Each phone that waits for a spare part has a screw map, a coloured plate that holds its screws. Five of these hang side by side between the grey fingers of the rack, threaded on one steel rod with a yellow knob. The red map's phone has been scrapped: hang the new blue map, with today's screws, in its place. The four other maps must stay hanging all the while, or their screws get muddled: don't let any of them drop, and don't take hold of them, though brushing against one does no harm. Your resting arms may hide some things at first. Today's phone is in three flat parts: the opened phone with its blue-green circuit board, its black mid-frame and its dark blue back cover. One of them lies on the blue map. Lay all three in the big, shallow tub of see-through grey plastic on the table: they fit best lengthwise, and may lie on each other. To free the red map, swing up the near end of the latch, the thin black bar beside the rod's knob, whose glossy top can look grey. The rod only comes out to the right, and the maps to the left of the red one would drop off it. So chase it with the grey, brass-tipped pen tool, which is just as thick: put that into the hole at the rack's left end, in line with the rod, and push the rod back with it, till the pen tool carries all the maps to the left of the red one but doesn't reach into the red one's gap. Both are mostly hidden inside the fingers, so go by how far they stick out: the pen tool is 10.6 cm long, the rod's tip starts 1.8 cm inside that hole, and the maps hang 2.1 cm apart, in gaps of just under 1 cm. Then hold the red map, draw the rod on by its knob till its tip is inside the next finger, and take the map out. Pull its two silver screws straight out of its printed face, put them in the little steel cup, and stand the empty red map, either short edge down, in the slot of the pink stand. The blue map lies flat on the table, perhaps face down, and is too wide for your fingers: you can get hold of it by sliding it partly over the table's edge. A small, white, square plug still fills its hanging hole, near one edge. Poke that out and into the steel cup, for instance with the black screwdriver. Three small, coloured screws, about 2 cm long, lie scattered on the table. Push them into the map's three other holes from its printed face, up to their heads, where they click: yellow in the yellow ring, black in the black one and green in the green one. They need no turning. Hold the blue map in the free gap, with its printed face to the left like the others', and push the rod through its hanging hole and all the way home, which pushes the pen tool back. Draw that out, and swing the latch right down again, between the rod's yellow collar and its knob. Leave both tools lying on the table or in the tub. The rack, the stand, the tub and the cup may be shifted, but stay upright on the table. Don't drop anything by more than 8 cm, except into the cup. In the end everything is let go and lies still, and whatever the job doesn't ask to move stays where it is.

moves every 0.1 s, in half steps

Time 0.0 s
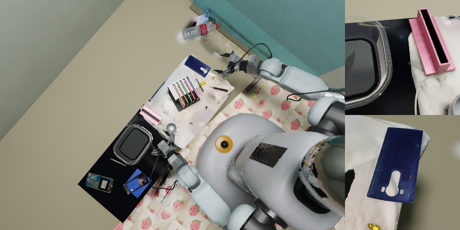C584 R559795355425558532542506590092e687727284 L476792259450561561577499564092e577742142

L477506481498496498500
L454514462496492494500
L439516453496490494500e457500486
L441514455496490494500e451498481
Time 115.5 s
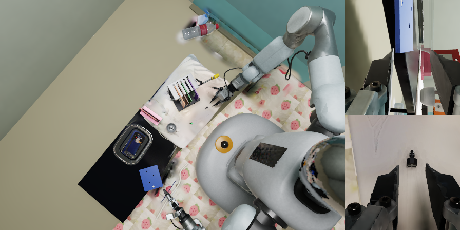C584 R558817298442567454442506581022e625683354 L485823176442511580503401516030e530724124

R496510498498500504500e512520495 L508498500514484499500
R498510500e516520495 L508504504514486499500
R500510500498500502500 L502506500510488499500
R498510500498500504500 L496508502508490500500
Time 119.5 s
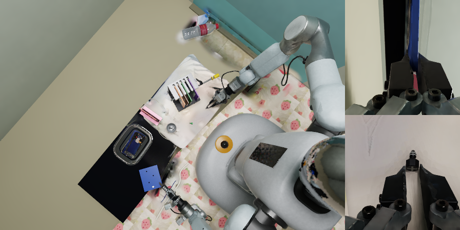C584 R555824296439564453442505581011e628694351 L478825186431502573501400503005e547735129

R498500500500500500489 L502502494498500500495e520500497
R498500500500500500491 L504504494500498498495
R498498500500500500491e510504497 L504504494500498498495
R498498500500500500491e510504499 L504504494
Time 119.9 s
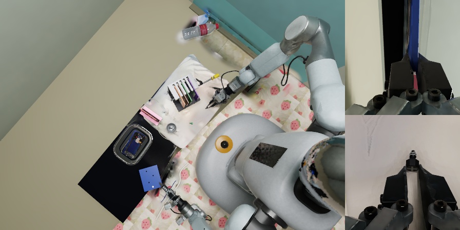C584 R555824296439564453442505581010e628694351 L478825186431502573500400503005e550734128

L504504494
L504504494
L504504494
L502504494
L502504496
L502504496
L502504496
L502504496
L502504496
L502504496
L502486496
L502466498
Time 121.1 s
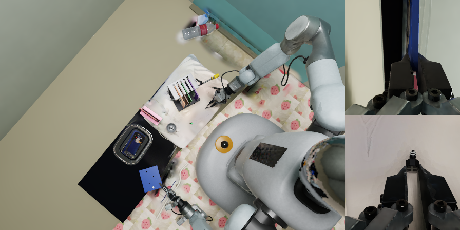C584 R555824296439564453442505581010e629694351 L478824185431504572499400504005e549732126

L507446518492512508495
L510430541491522517495
L513434553489526519495e488460467
L521448559487528519495e491468474
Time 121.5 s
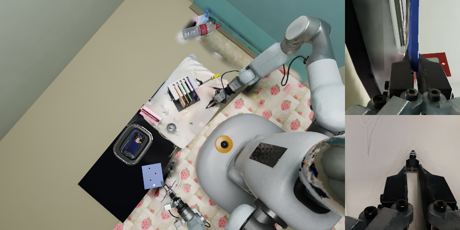C584 R555824296439564453442505581010e629694351 L482815192442505581509401513005e546723118

L517452555489528523495
L511452553489530525495
L515456555487530523495
L515454557487530523495
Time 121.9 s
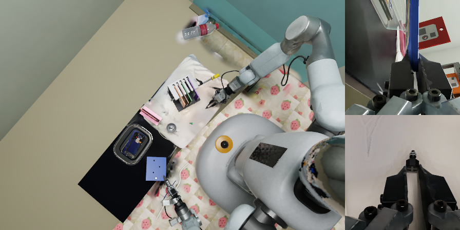C584 R555824296439564453442505581010e629694351 L486808201459508591528406520005e541717115

L517452557491530525495
L519454557491528527495e472476494
L517456555493528526495e474478495
L515454553493528526495
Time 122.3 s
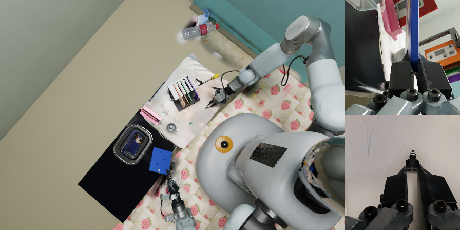C584 R555824296439564453442505581010e629694351 L491801211476510597547414521005e534712113

L513458551494526528495
L515456553496526530495
L519460551496528530495
L515460549496528530495
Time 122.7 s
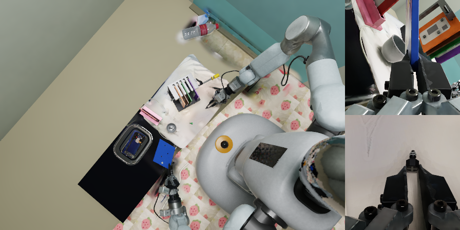C584 R555824296439564453442505581010e629694351 L495795220492513599567427515005e527707113

L515460547496526530495
L517462547496524530495
L517462547498524532495e484486501
L515464545498524532495e488490501
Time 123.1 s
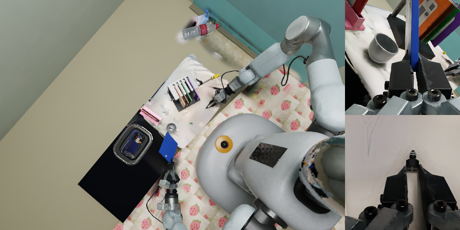C584 R555824296439564453442505581010e629694351 L499791228506518598583444506005e522703113

L508466542498522532495
L510466539498522532495
L510468539500522534495
L512470539500522534495
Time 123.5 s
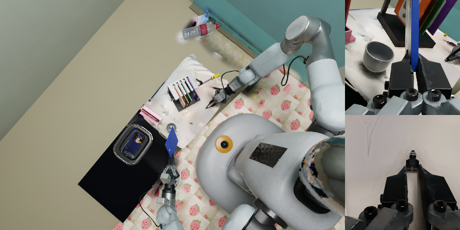C584 R555824296439564453442505581010e629694351 L501788234515525596593465494005e519701114

L510474536498522534495
L510474534498522534495e498496500
L510478532500522534495e504502498
L508480530500520532495
